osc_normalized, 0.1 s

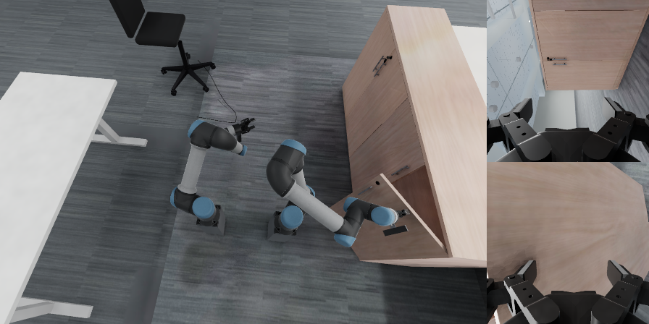R 30 -731 718, 21 -63 -75, -24 71 -67, 85. L 632 15 547, 50 -87 0, 0 0 -100, 85. Camera -269 -6 1855, 41 4 -91, 11 -99 0

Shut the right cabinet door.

[0.029, -0.034, 0.002, -0.001, -0.001, -0.028, -1.00, 0.000, 0.000, 0.000, 0.000, 0.000, 0.000, -1.00]
